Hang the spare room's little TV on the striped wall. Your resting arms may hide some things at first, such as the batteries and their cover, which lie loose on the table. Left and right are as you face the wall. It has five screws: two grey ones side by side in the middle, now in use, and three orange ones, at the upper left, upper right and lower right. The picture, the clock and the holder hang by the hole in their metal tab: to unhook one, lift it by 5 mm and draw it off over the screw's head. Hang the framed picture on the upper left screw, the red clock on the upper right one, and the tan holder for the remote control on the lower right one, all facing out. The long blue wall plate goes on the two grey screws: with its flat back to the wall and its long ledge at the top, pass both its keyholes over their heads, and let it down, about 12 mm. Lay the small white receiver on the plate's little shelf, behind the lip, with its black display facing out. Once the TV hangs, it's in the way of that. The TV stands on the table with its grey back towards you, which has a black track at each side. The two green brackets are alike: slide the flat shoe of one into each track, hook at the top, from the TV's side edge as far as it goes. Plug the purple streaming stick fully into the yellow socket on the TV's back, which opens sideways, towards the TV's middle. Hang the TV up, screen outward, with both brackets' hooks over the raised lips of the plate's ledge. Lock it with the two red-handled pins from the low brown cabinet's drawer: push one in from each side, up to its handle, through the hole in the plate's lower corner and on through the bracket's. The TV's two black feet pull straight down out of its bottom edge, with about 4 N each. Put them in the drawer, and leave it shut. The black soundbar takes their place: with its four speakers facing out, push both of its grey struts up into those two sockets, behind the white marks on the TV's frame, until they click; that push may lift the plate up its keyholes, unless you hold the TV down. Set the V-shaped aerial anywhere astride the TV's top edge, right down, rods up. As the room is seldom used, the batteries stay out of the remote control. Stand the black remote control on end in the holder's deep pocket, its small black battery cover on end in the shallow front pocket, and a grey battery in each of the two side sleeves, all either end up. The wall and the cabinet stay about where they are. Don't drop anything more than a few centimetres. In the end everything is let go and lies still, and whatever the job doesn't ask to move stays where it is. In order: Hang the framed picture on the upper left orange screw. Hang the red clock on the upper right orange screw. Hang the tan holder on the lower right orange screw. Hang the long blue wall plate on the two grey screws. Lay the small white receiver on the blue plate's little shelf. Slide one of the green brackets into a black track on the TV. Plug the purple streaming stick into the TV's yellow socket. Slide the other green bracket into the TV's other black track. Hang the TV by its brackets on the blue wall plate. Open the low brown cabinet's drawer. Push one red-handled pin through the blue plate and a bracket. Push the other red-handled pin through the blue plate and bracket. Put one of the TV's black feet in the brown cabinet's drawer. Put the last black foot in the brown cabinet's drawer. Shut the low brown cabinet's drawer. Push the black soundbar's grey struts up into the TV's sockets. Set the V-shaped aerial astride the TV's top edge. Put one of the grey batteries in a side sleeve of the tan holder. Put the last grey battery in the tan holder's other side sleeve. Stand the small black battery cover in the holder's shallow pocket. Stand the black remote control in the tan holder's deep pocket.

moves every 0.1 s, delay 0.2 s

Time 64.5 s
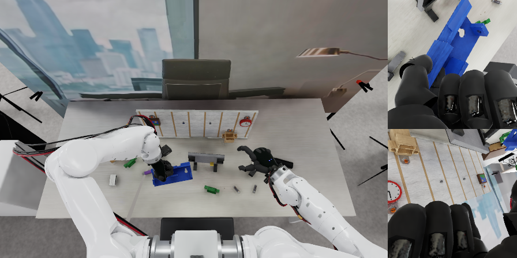C563 R551740336415552505504515401059e625692234 L469764335529582549517546413010e415651302

L518464513519502501494e496480483
L520469514519502501494
L519477517519503502494
L519482519519504502494
